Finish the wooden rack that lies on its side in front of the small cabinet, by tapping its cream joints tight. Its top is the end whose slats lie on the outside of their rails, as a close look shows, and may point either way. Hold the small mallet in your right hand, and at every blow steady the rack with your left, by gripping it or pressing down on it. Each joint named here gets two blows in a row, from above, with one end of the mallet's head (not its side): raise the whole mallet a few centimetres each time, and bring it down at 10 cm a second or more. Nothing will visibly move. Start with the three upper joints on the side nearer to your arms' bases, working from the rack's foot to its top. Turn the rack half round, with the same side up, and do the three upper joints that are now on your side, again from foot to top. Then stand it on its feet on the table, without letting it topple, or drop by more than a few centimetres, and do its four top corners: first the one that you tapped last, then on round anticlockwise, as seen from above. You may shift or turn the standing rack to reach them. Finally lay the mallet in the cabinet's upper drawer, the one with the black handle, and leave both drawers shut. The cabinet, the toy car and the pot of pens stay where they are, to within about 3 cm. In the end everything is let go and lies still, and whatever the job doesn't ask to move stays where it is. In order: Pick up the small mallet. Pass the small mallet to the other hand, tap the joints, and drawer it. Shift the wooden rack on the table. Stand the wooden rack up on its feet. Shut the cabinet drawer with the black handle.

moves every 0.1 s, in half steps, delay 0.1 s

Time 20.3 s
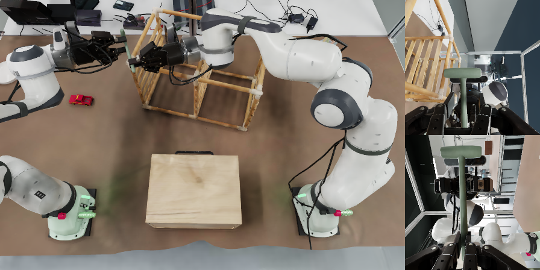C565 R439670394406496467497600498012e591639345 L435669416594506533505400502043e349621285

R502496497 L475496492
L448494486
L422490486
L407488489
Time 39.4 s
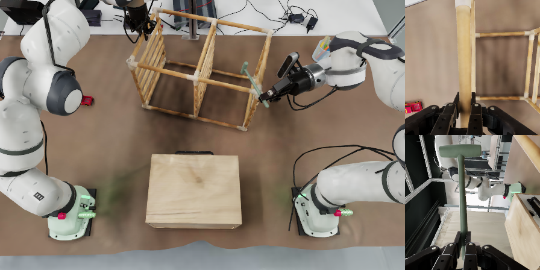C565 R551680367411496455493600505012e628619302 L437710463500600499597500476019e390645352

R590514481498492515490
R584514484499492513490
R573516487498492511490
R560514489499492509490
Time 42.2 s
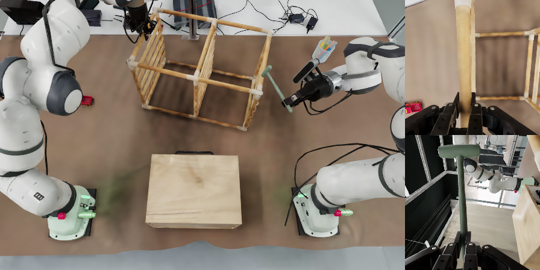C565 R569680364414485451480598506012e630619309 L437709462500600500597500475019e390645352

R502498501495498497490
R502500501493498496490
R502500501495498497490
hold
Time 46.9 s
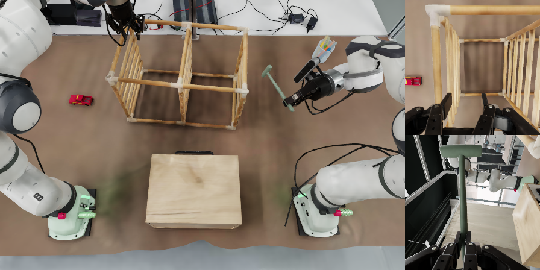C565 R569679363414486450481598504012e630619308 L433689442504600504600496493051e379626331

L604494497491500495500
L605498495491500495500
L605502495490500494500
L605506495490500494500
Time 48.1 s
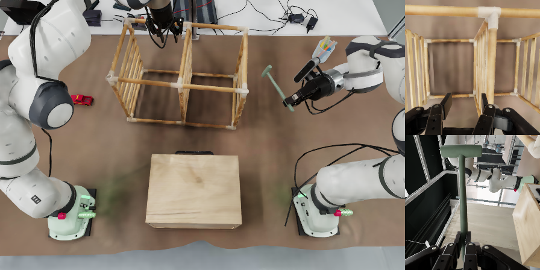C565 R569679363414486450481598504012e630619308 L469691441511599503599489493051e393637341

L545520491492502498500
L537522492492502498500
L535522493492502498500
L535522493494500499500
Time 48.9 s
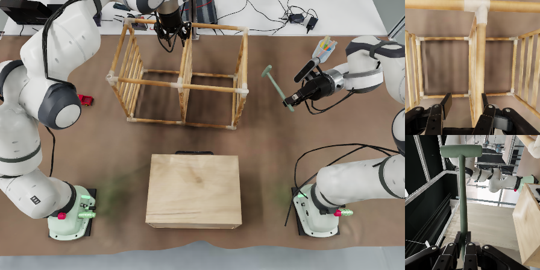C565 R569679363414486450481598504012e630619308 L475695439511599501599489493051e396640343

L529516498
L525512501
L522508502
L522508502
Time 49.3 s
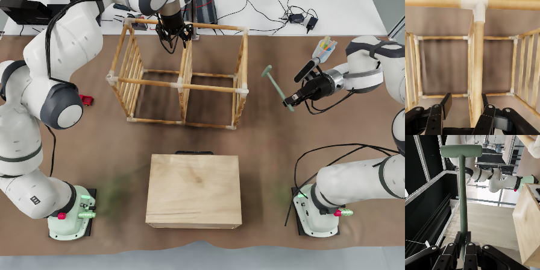C565 R569679363414486450481598504012e630619308 L476697439510599501599490493051e397641343

L521508501
L519508500
L512506500
L503502499
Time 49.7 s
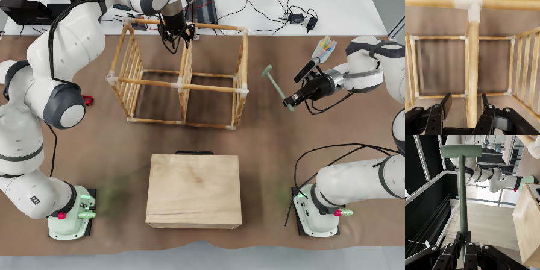C565 R569679363414486450481598504012e630619308 L479697439512599500599488493051e398642344

L497498498
L493496496
L493496496
L494498494
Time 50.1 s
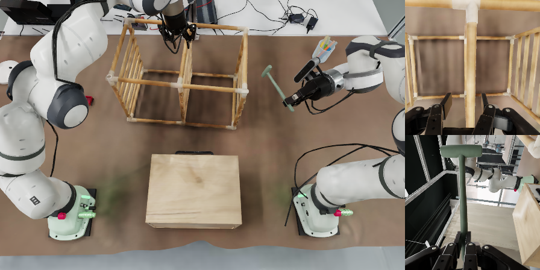C565 R569679363414486450481598504012e630619308 L480698440512599500599488493051e399643345

L496500495
L498502496
L498502496
hold
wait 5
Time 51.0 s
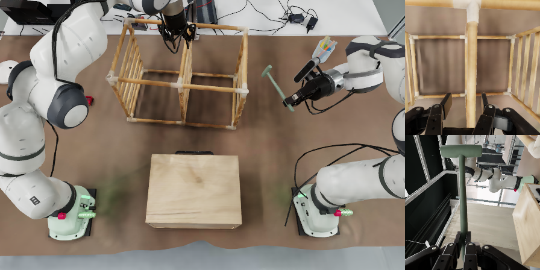C565 R569679363414486450481598504012e630619308 L479698439512599499599488493051e399643345

hold
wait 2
L500496500
L510520499
L523544497500504500500
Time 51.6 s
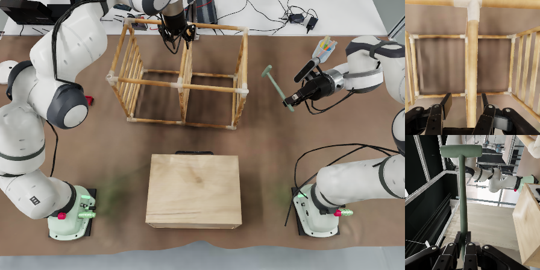C565 R569679363414486450481598504012e630619308 L479698439511599499599489493051e399643345

L524564498
L526572504
L523576509
L519572511
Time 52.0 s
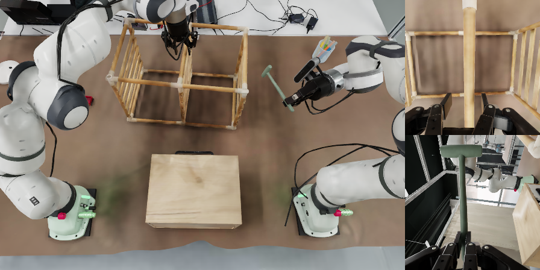C565 R569679363414486450481598504012e630619308 L481705437510599497599489493051e400643344

L516554512
L516546512
L516538512
L518536513
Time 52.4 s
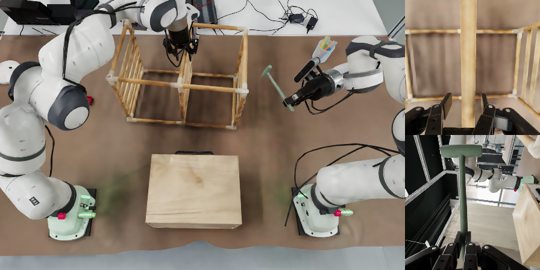C565 R569679363414486450481598504012e630619308 L481714437510599497599490493051e400643344

L518534513
L518526513
L518524513
L518524513505502496500
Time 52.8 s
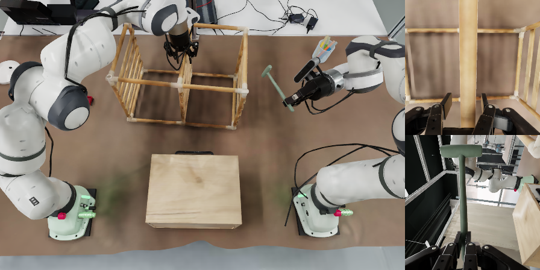C565 R569679363414486450481598504012e630619308 L482717437510599497599490493051e400643344

L518522513505502496500
L518524513
L517524510
L516518512
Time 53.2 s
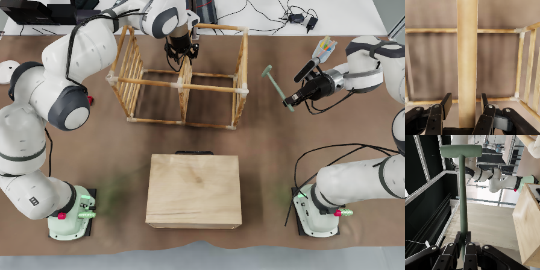C565 R569679363414486450481598504012e630619308 L482720437510599498599490493051e400643344

L516514512
L516508512
L516508512502502497460
L516508512502502497460
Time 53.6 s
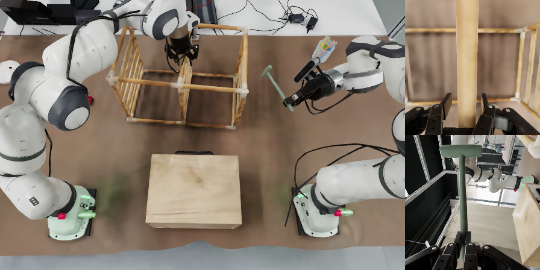C565 R569679363414486450481598504012e630619308 L482721437510599498599490493049e401643344

L514508511502502497460
L510508511501502498462
L507508509501502498471
L505508508500502500481
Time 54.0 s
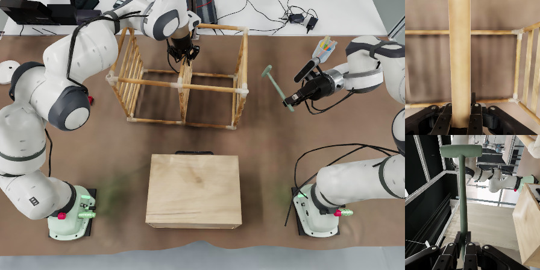C565 R569679363414486450481598504012e630619308 L484721438512599499599488493019e401643344

L503508506500502500480
L503508506500502500481
L503508506
L503508506
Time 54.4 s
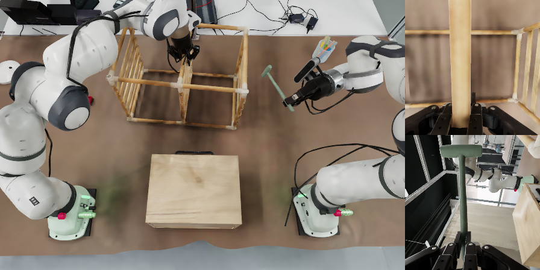C565 R569679363414486450481598504012e630619308 L484721438512599499599488493019e401644344

L503508506
L503508506
L503508506
L503508506
L503508506
L503508506
L503508506
L503508506
L503508506
L503508506
L503478506
L501448505
L501444505
L499432502499504502490
L497418501499508502490
L494418499500518500490
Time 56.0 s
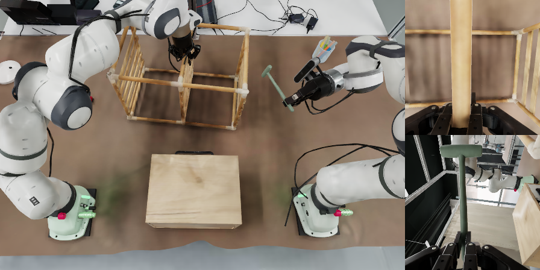C565 R569679363414486450481598504012e630619308 L485720438512599498599488491019e401645345

L494424499503526499490
L492434498503538499490
L490442494502546501490
L488444493502552501490
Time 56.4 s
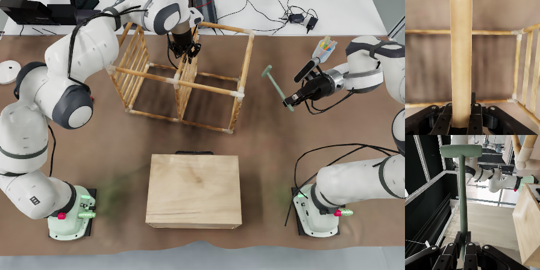C565 R569679363414486450481598504012e630619308 L485717438512599496597487477019e401646347

L487446495503554502490
L487444495503554502490
L486442496503554502490
L484442495503556502490
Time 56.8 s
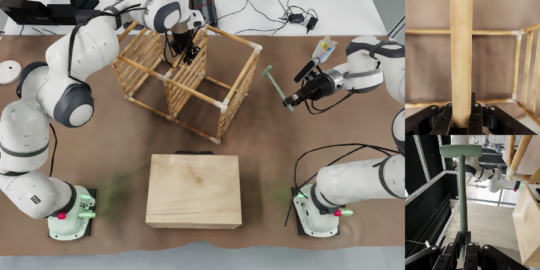C565 R569679363414486450481598504012e630619308 L485718437511599493586486452019e401648348

L484442495503556502490
L484444495505556503490
L484444495505556503490
L484444495505556503490
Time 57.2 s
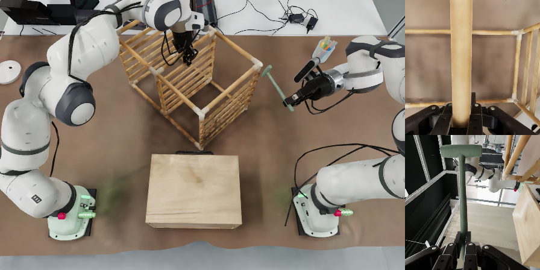C565 R569679363414486450481598504012e630619308 L485717436509599490569486429019e402650350

L482444494503556502490
L481444496503556502490
L480444495503556502490
L480444495503554502490
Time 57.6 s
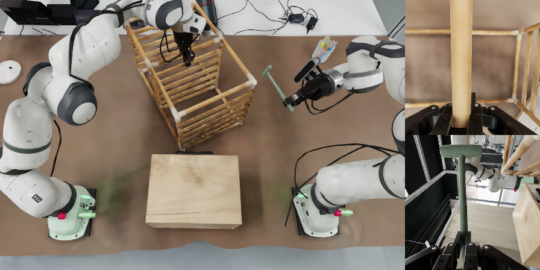C565 R569679363414486450481598504012e630619308 L484717435507599488545486412019e402651351

L480444495505554503490
L481444496504554505490
L480444495504556505490
L480446498502556504490
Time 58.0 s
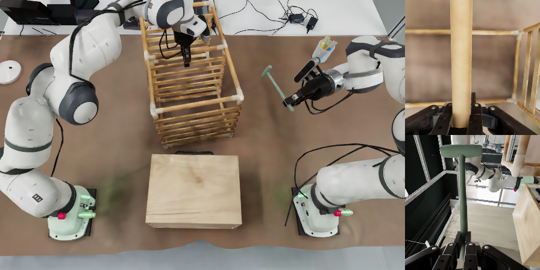C565 R569679363414486450481598504012e630619308 L483717434504599487518486403019e403653353

L480446498503556502490
L479446499503556502490
L479446499503554502490
L478444498504554505490
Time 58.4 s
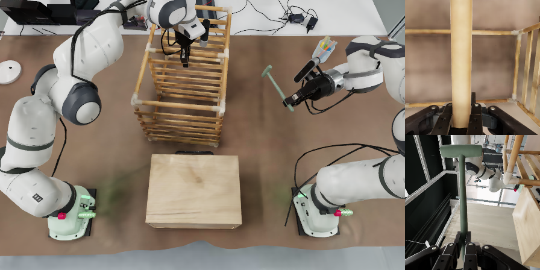C565 R569679363414486450481598504012e630619308 L483717434500599486488487402019e404656354

L478444498504554505490
L479446499504556505490
L479446499505556503490
L478446501505556503490
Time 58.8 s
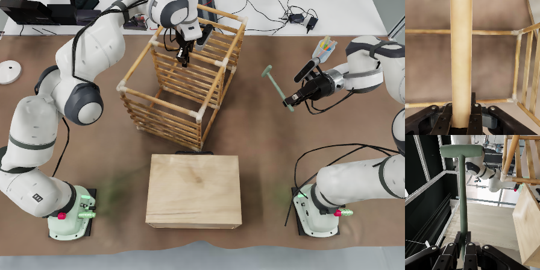C565 R569679363414486450481598504012e630619308 L483717434497599487460487409019e405657354

L478446501505554503490
L478444501504554505490
L477444500504554505490
L477446500504554505490
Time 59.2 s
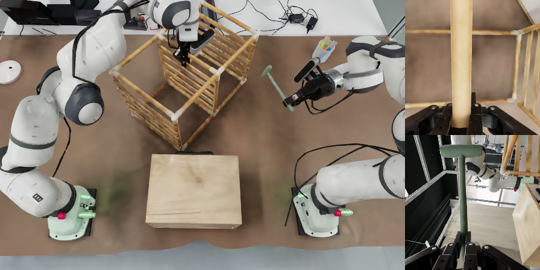C565 R569679363414486450481598504012e630619308 L482717434494599489436488424019e406658355

L478446501504554505490
L477446503504554505490
L477446503504556505490
L476444502504556505490
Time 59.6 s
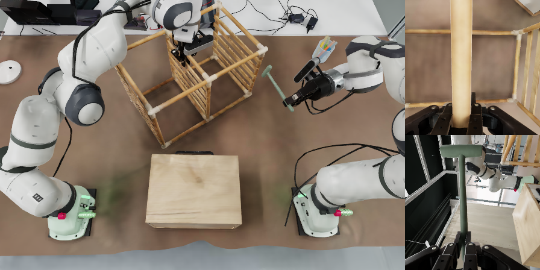C565 R569679363414486450481598504012e630619308 L482717435492599492417489446019e406659355

L476444502504556505490
L476444502504554505490
L476446502507554504490
L476452502507548504490
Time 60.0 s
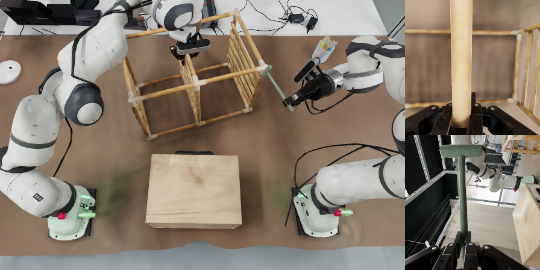C565 R569679363414486450481598504012e630619308 L482717435491599494404489473019e406659355

L476456502507542504490
L476458502509532505490
L474456501509522505490
L475462499509512505490
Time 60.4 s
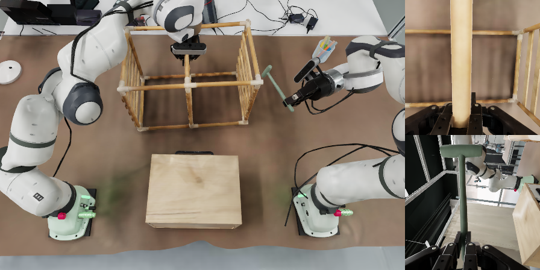C565 R569679363414486450481598504012e630619308 L483719436490599495401490493019e405658355

L473466498509506505490
L473472498509502505490
L473482498509502505490
L472490497509502505490
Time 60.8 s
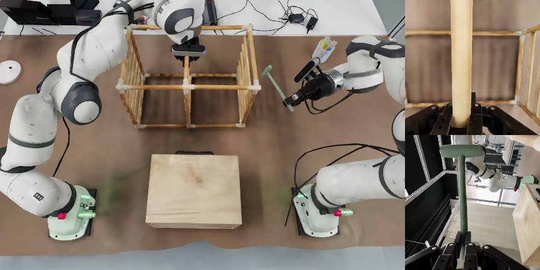C565 R569679363414486450481598504012e630619308 L483720436491599496401490497019e405657355

L470496499508500507490
R487498506 L470500499508500507490
R476496509 L470504499507500509490
R468496511 L470508499505500508490
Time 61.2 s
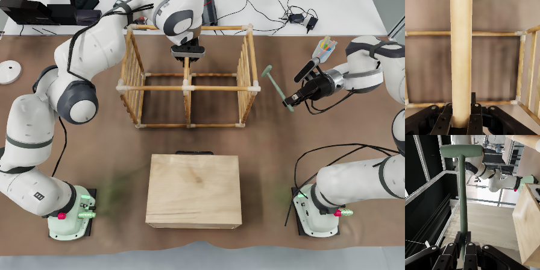C565 R569679363414486450482598504012e630619308 L483721436492600497400492498019e403655354

R471494510 L470508499505500508490
R475498511 L470508499504498509490
R477502512 L470508499504498509490
R477506512 L470508499504498509490
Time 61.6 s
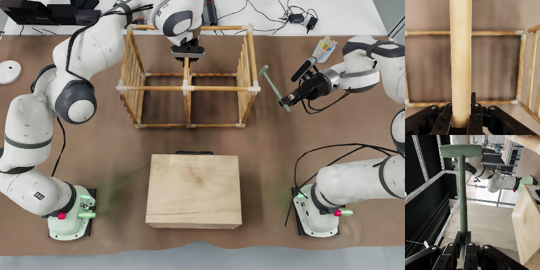C565 R566680364414487450482598505012e629619308 L483721436492600498400492498019e403654354

R477510512 L470508499504498509490
R476512514 L470508499504498509490
R478512513 L470508499504498509490
R481508512 L470508499504498509490
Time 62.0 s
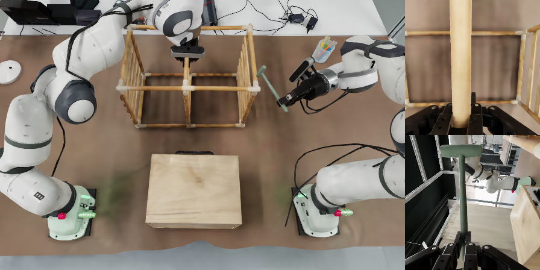C565 R564681364414488450483598505012e629619308 L483721436492600498400492498019e403654354

R484506511 L470508499504498509490
R487504511 L470508499504498509490
R487502511 L470508499504498509490
R487502511 L470508499504498509490
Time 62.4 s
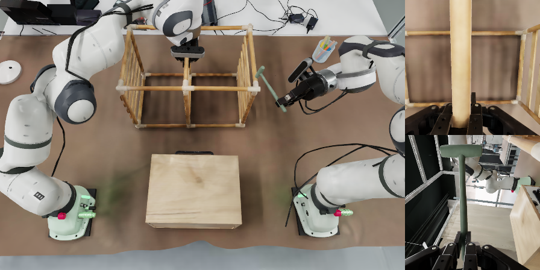C565 R564682364414487451483598504012e629619309 L483721436492600498400492498019e403654354

R490502508 L470508499504498509490
R495502509 L470508499504498509490
R499500506 L470508499504498509490
R503498506 L470508499504498509490
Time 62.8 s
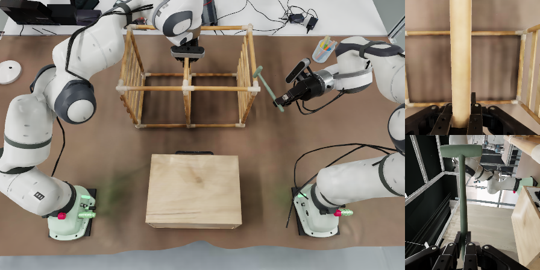C565 R562682365414486451481598503012e629619311 L483721436492600498400492498019e403654353

R504496505 L470508499504498509490
R503496502 L470508499504498509490
R503496499 L470508499504498509490
R502498497 L470508499504498509490
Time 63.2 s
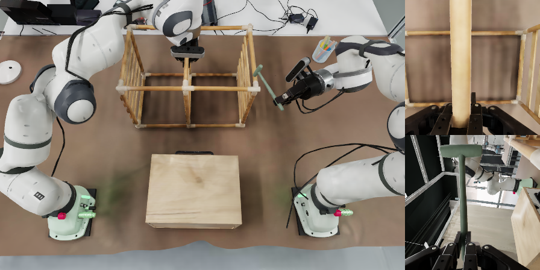C565 R562682366414486451481598504012e629619311 L483721436492600498400492498019e403654353

R502498497 L470508499504498509490
R502498497 L470508499504498509490
R502498497 L470508499504498509490
R502498497 L470508499504498509490
R502498497 L470508499504498509490
R502498497 L470508499504498509490
R502498497 L470508499504498509490
R502498497 L470508499504498509490
R502498497 L472508500504498509490
R502498497 L472508500504498509490
R502498497 L472508500504498509490
L472508500504498509490
L472508500504498509490
L472508500504498509490
L472508500504498509490
R506502497 L477508500502498508490
R513502498 L482508499501500505490
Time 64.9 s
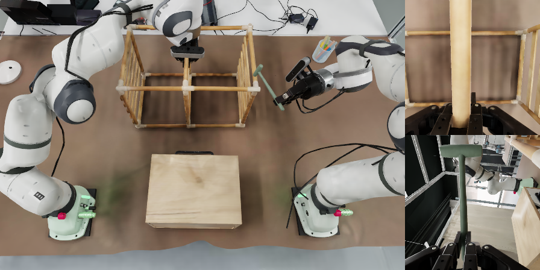C565 R562682366414485451481598504012e629619311 L483721436492600498400492498019e402654353

R517504499 L488508500
R519504500 L494508499501500503490
R521502501 L498508499500500500490
R515502502 L498508499
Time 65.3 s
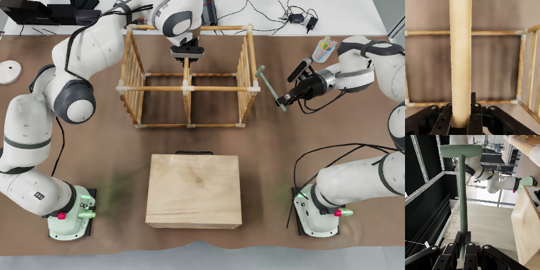C565 R564682365414486450482598503012e629619311 L483721436492600498400492498019e402654353

R511502502 L497508498
R506502501 L495508497
R503502502 L495508497
R503502502 L495508497
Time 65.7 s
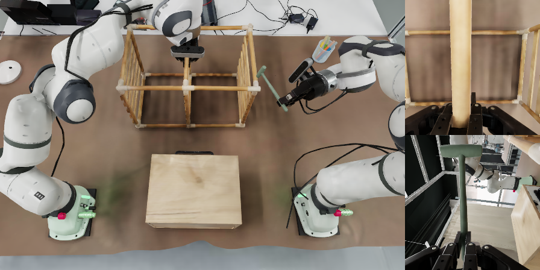C565 R565682365414486450482598503012e629619311 L483721436493600498400493498019e402654354

R503502502 L493508496
R503502502 L493508496
R503502502 L493508496
L493508496
L494508494
L494508494
